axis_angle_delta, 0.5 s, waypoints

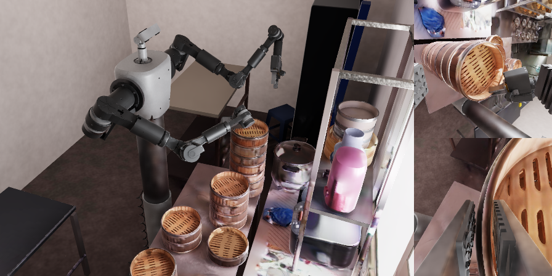R 419 174 435, -28 55 -79, 90 44 -1, 13. L 591 404 637, 12 -66 -74, -5 -75 66, 80. Camera 877 -1473 1540, -29 77 -56, 94 35 0

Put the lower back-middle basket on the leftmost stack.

right position: 0.2 -0.1 2.3; gripper: 4.0
left position: 0.0 -0.2 0.2; rotation: 0.47 -0.70 -0.54 0.5
